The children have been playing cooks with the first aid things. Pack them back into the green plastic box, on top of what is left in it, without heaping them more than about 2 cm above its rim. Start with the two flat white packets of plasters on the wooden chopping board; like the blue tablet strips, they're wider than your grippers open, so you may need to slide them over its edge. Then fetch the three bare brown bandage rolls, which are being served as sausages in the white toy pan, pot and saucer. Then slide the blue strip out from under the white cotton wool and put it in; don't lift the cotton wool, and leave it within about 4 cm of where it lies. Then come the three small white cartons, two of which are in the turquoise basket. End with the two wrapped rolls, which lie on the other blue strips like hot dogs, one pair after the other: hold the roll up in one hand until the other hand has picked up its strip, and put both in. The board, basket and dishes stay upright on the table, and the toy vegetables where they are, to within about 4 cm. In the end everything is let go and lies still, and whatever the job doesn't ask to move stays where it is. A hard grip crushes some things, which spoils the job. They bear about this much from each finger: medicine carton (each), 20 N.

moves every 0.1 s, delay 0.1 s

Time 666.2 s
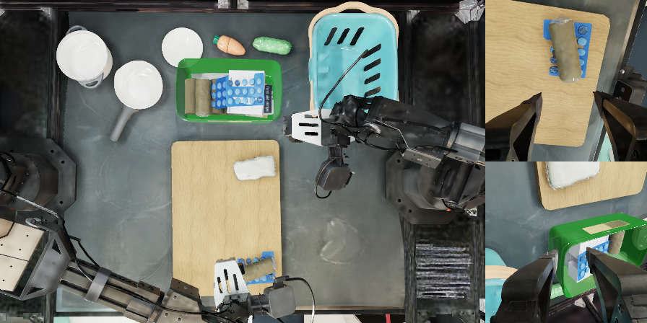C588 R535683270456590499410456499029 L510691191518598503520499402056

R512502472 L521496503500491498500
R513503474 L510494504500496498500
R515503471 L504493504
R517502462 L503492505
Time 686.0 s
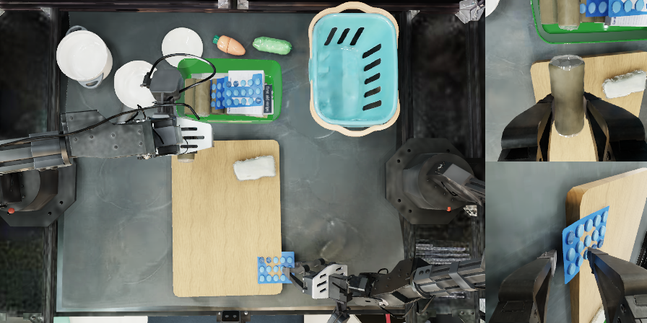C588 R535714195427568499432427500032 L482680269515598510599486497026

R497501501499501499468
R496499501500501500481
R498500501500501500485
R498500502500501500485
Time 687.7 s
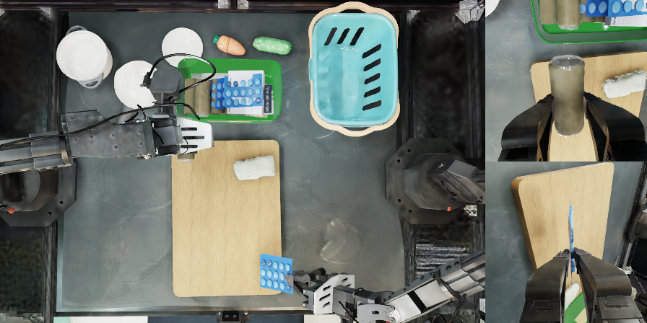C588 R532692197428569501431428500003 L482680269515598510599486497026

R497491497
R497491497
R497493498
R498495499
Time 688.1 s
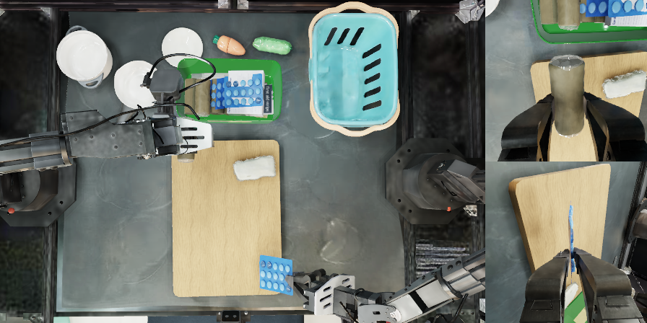C588 R531690196427569500431427501003 L482680269515598510599486497026

R499497499
hold
hold
hold
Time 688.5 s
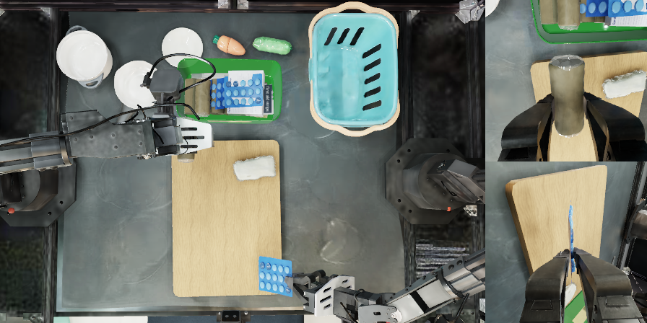C588 R531689196427568500432427501003 L482680269515598510599486497026

hold
L506500515
L511500528
L511501526
L513501530
L517501532
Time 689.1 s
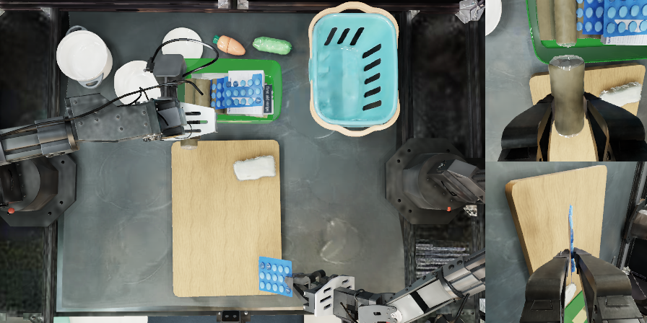C588 R531689196427568500432427501003 L485680277515598510599486497026

L519501537
L518504541
L518507540
L518508538
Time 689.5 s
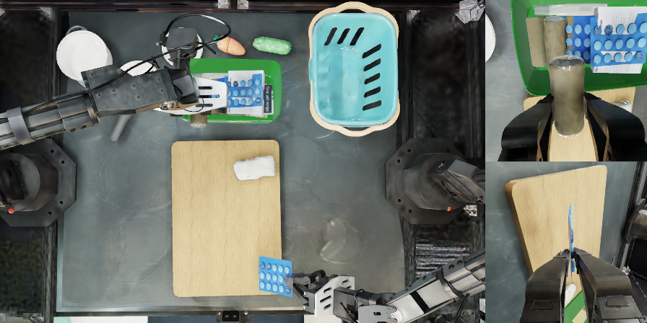C588 R531689196427568500432427501003 L490682290514598510599486497026

L514517527
L509522516
L507523508
L505521505
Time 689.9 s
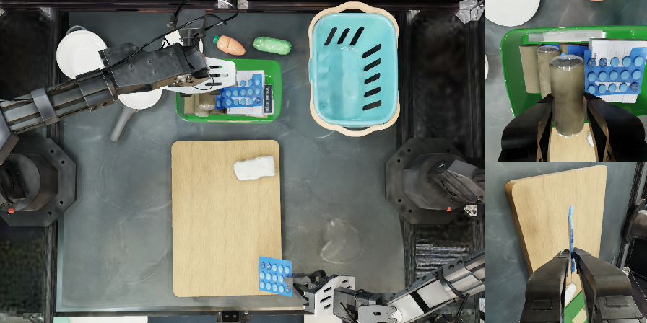C588 R531689196427568500432427501003 L494687297515598511599485497026

L502517502
L500515502
L499514501
L499515501
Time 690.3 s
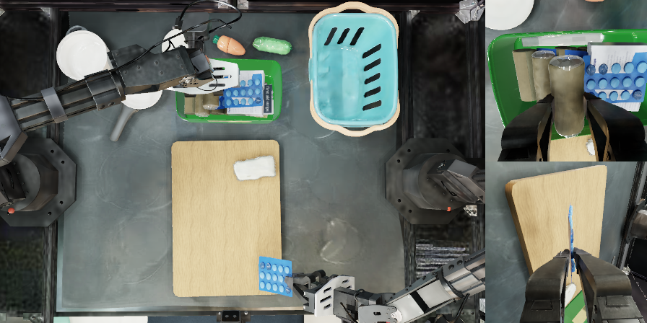C588 R531689196427568500432427501003 L494691298515598511599485497026

L499514500
L499513500
L499513500
L498512501
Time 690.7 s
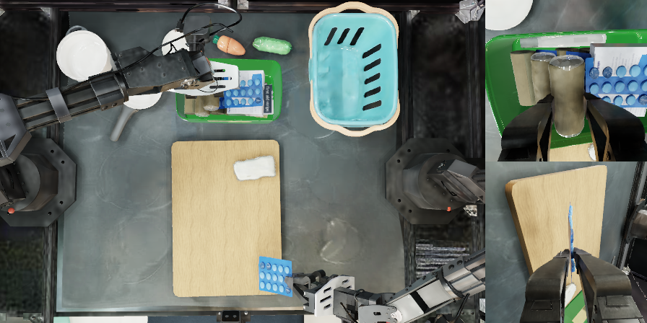C588 R531689196427568500432427501003 L494695298515598511599485497026

L498510500
L499507501
L498505501
L499504501
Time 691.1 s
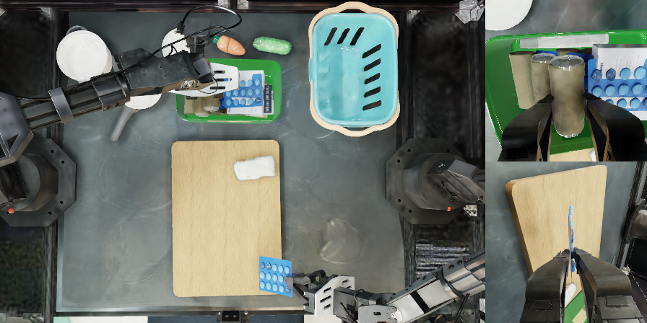C588 R531689196427568500432427501003 L494696298515598511599485497026

L499504500
L499504500
L499503500
L499502500
hold
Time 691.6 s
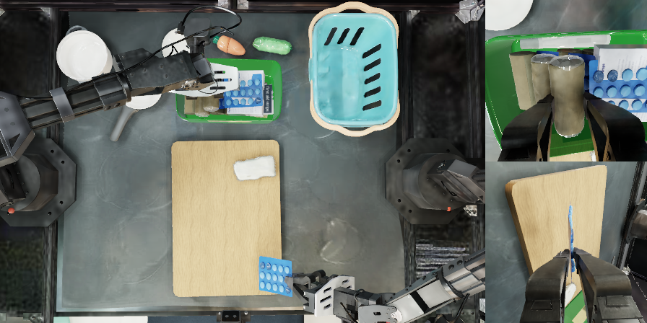C588 R531689196427568500432427501003 L494697298515598510599485497026

hold
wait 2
R499497514 L500500500500500499514
R498494529500500499498 L500500500500500500512
R498493538 L500500500500500500508
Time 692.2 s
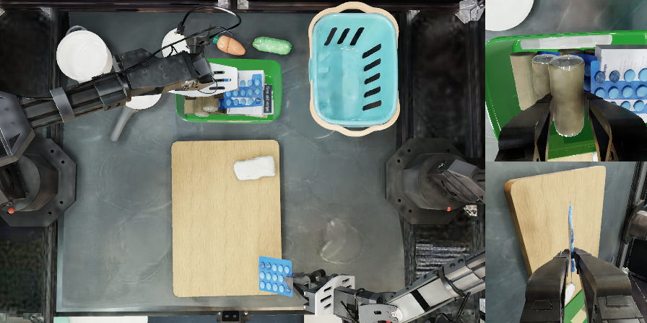C588 R531687199427568499432427500003 L494697298515598510599485497037

R498494542
R500495541500501498498
R500495543
R501498529
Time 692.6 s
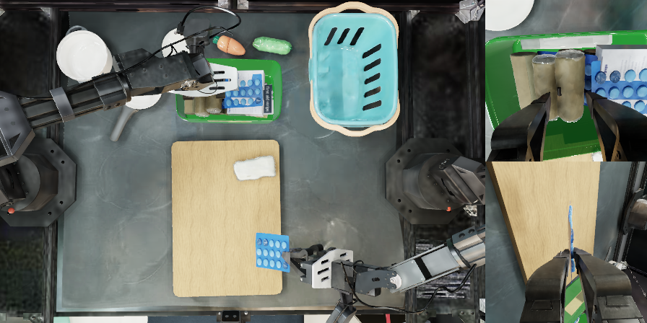C588 R529684214427568500432427500003 L494697298515598510599485497037

R502498529499501498498 L499491500
R502498531 L498482499
R500495541499501498498 L499474498
R500499530499502498498 L502474500
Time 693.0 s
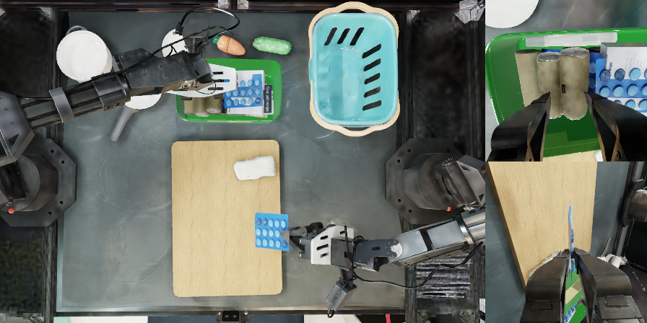C588 R528681225428569500431428498003 L492696297512599509599488497037

R501499528498502498498 L495474495501500497500
R501498530498500497498 L488472489501500497500
R500496540498501497498 L481469484
R500499529497503498498 L486480487
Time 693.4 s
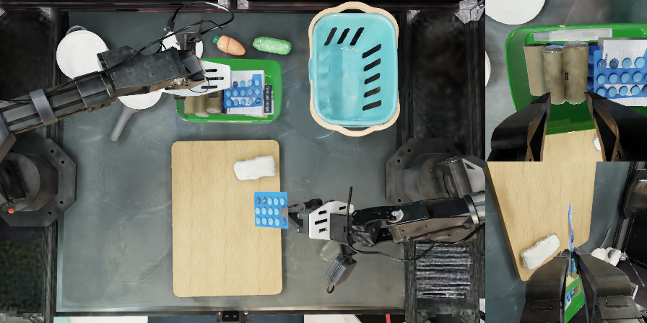C588 R528679237430571501429430496003 L489687295514598510599486497037

R499497527496503499498 L483484484
R498494528497501500498 L477485481
R496491540497503500498 L472482477
R496492528497504500498 L481488483
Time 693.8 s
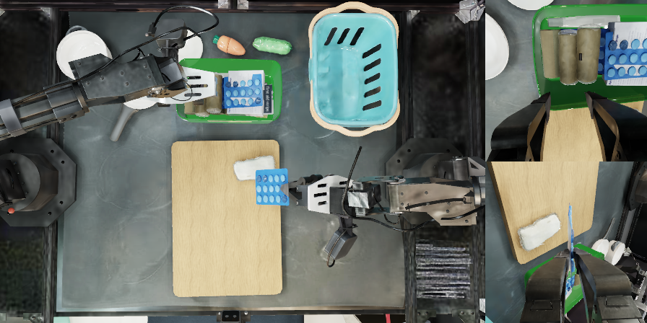C588 R528678248431572500428431495003 L481682290515598510599485497037

R496492527496503500498 L481489483
R496492528 L476488481
R495491540497503499498 L472485478
R496494529497503499498 L480490483
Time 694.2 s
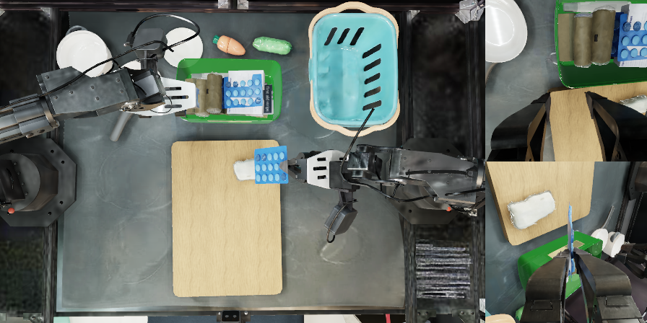C588 R527675259431573501428431496003 L474678284515598510599485497037

R496495527497502499498 L480491484
R495495530 L476490481
R495494540497502499498 L471488477
R496496529497503499498 L480492484
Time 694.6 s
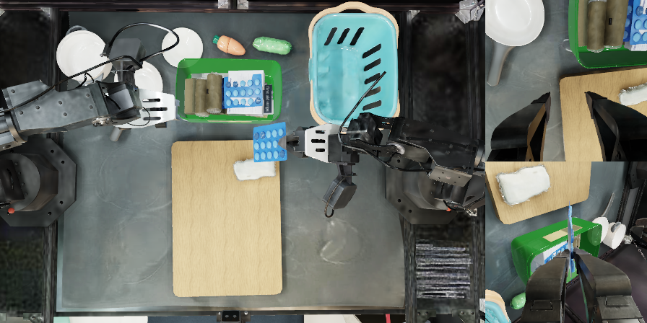C588 R526672270432573500427432496003 L466674278516598510599484497037

R496495528497502499498 L482494486
R495494530 L481494486
R496492540 L478492483
R497496529 L485495488
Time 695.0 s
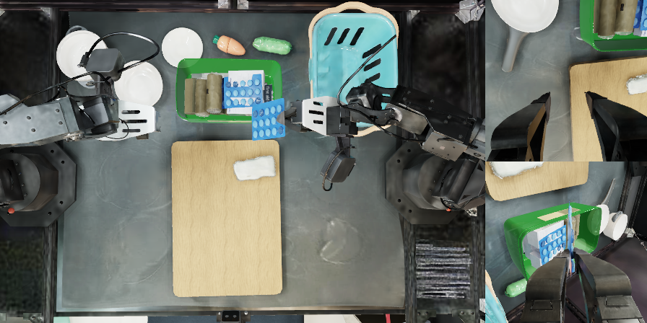C588 R526670281433574500426433497003 L459670273516598510599484497037

R496498529498501499498 L493499493
R495500532 L497502498
R496501542499501498498 L499503499
R497501530 L499503499
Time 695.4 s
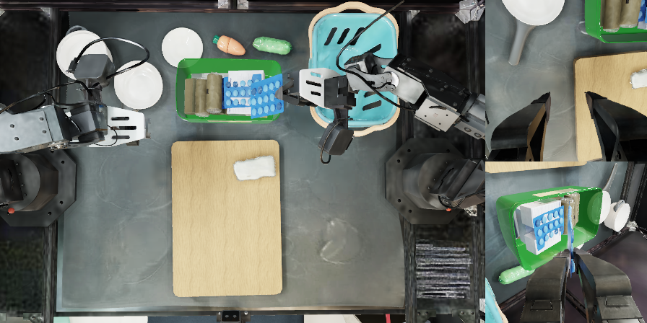C588 R525669293434575500425434497003 L457669272516598510599484497037

R493513516 L499503499
R489524507 L500502499
R488528506 L500502499
R492522502 L500502499
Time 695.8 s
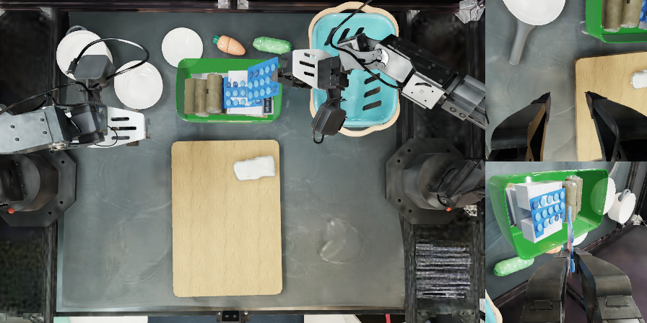C588 R522673298434575502425434497003 L457670271516598510599484497037

R492521498497500499498
R491518496
R490518496
R491514496
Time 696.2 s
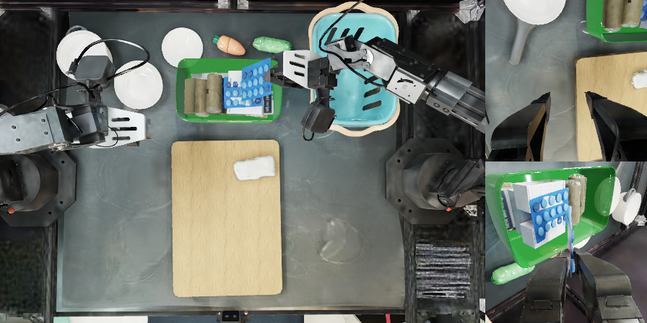C588 R520679299435576501424435498003 L457670271515598510599485497037

R492512497
R492510497
R494508497
R496508497
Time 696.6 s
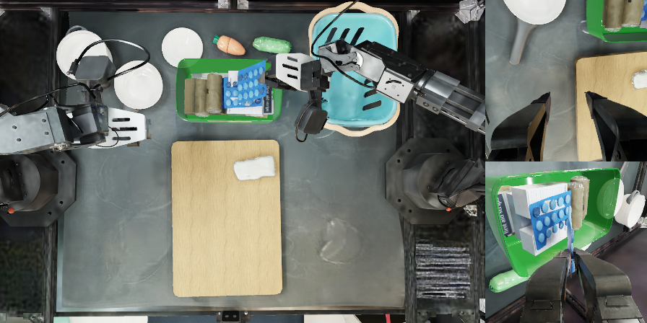C588 R518682299435576500424435498003 L457670271515598510599485497037

R497508498
R498509498
R499508497
R500507496
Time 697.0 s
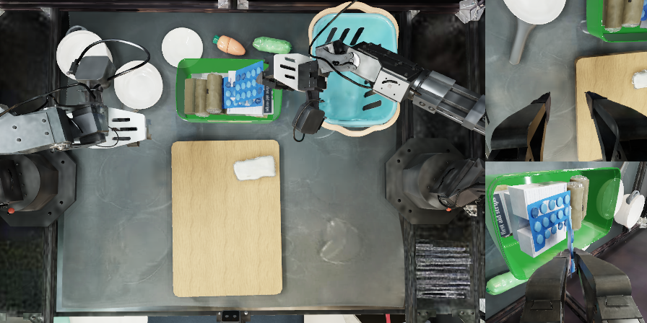C588 R517682299434575501425434498003 L457670271515598510599485497037

R500506496
R500507496
R500507496
R500506496
R501504497
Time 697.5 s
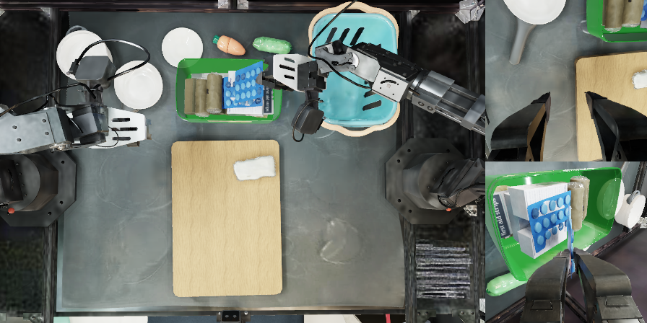C588 R517683299434575500425434499003 L457670271515598510599485497037

R500503497
R500502498
hold
hold
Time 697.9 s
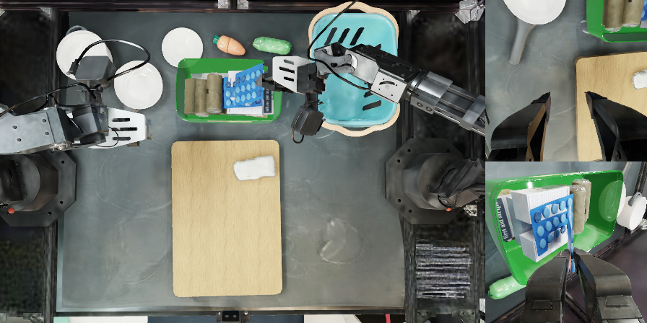C588 R517684298435576500424435499003 L457670271515598510599485497037

hold
R501507500500500493528
R502513500500500485528
R504516500501499482520
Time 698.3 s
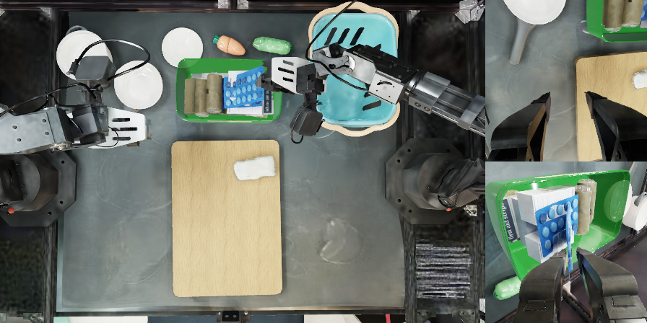C588 R518687298441581499419441501026 L457670271515598510599485497037

R507517502502498482500
R513509503502499488500
R517500504502499493500
R513487493
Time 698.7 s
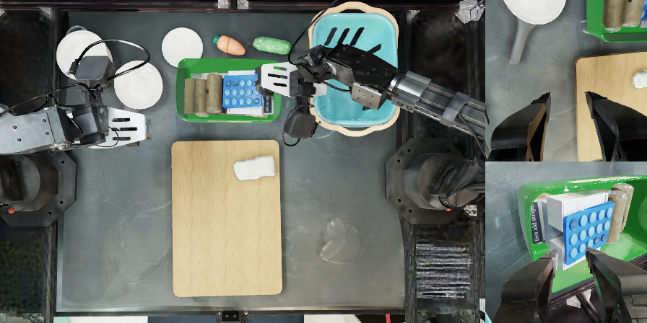C588 R522693297457590499410457499029 L457670271515598510599485497037

R510478481
R508471468
R507468458
R507467455
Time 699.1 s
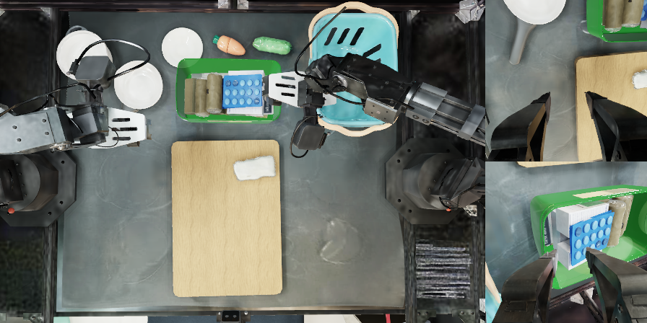C588 R525686287458591499409458500029 L457670271515598510599485497037

R508468455
R508471461
R507474465
R505484480
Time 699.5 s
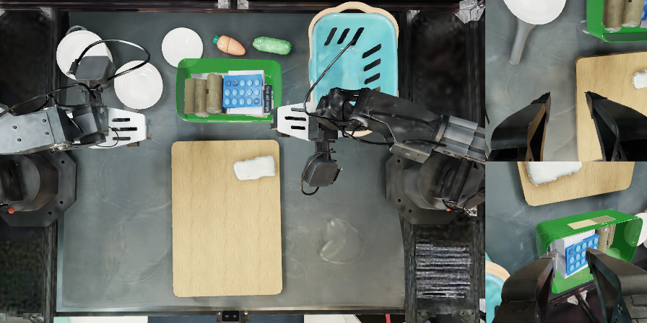C588 R528676272457590499410457500029 L457670271515598510599485497037

R503492492
R502496501
R501497502
R501497503
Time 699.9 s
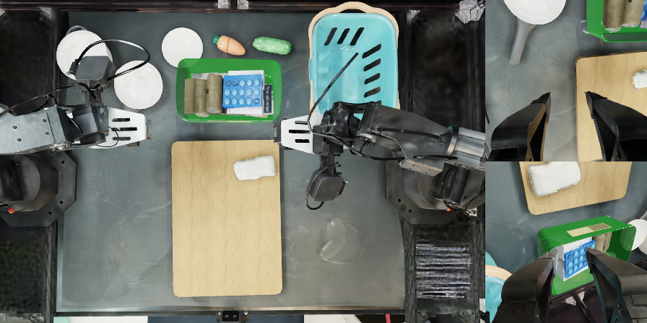C588 R528675270457590499410457499029 L457670271515598510599485497037

R501497503
R500497502
R500498502
hold
hold
